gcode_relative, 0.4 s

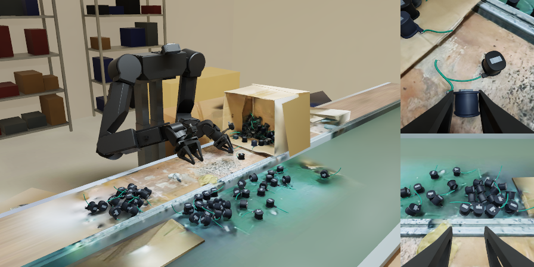R 466 -165 126, 85 0 -53, 0 -100 1, 41. L 324 189 29, 55 46 -69, 65 -76 1, 32. Camera 1408 -997 700, -70 63 -34, 67 74 0

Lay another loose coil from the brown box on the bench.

T1 G91 G1 X0.0 Y0.0 Z0.0 A0.0 B0.0 C0.0 S42.2
T2 G91 G1 X1.0 Y-0.9 Z-5.7 A0.3 B-0.1 C-0.2 S0.0
